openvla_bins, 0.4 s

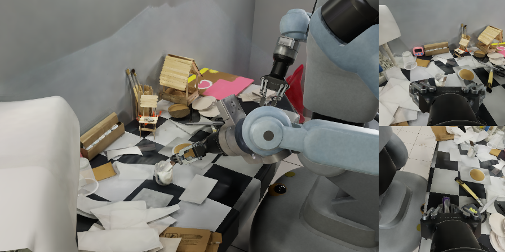R 240 -40 1253, -33 94 6, -90 -33 30, 24. L -10 62 989, -54 18 82, 74 -37 56, 104. Camera 713, 0 -85 -53

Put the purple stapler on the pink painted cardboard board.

124 121 137 127 129 128 0 128 128 128 128 128 128 255
